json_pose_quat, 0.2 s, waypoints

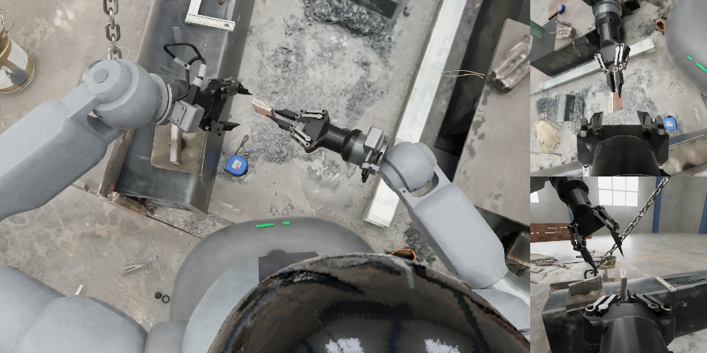R 413 3 402, 48 85 -22, 87 -49 0, 12. L 411 64 446, 20 -54 -81, -76 43 -48, 65. Camera 119 33 1240, 19 -1 -98, -5 -100 0
{"right": {"position": [0.413, 0.003, 0.402], "rotation": [0.314, -0.674, -0.394, -0.541], "gripper": 0.012}, "left": {"position": [0.411, 0.064, 0.446], "rotation": [0.037, 0.438, -0.846, 0.302], "gripper": 0.065}}

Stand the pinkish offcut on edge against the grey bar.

{"right": {"position": [0.412, 0.003, 0.402], "rotation": [0.314, -0.674, -0.391, -0.542], "gripper": 0.000}, "left": {"position": [0.430, 0.057, 0.453], "rotation": [0.094, 0.466, -0.853, 0.214], "gripper": 0.066}}
